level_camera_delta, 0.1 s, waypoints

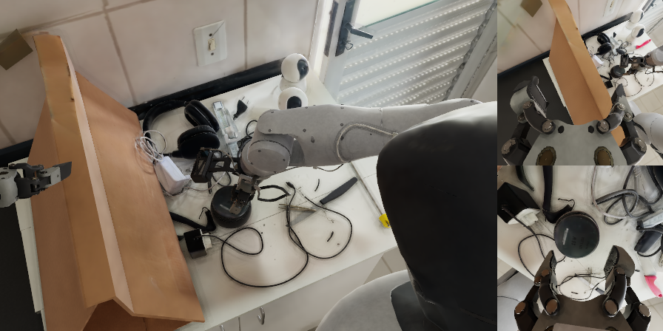R -25 882 504, -29 95 7, 20 -1 98, 89. L -332 541 361, 3 61 79, 100 1 -4, 121. Camera 956, 0 83 55, 100 0 0

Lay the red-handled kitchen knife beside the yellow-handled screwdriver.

R536493536504490491490
